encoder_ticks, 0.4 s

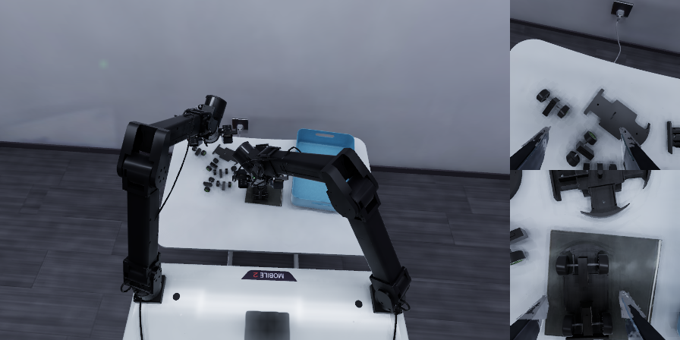R joints 49 130 93 -37 16 45, 355 29 49, 35 1 -94, 3 -100 0, 67. L joints -17 120 86 -27 -13 -22, 490 198 100, 47 8 -88, 16 -99 0, 61. Camera -169 36 938, 54 1 -84, 4 -100 1
2605,3527,3103,1631,2233,2555,67,1856,3418,3022,1743,1900,1798,61

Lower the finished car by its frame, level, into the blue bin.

2589,3559,3167,1557,2186,2541,68,1855,3416,3023,1750,1896,1800,59
